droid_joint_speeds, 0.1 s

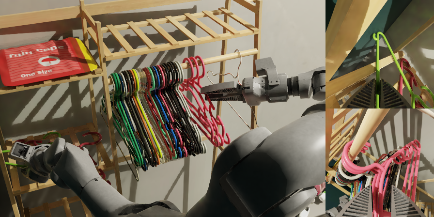R joints -88 -42 15 -120 102 -39 -8, 559 -170 192, 77 59 -26, 18 -59 -78, 37. L joints 44 13 0 -67 -62 27 32, 787 349 5, 79 11 -60, 50 -68 53, 8. Camera -220 573 824, 68 -50 -54, -59 -81 0

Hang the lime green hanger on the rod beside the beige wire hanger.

[0.00, 0.00, 0.00, 0.00, -0.02, 0.00, 0.00, 0.68, 0.00, 0.00, -0.01, -0.04, -0.02, 0.03, 0.03, 1.00]
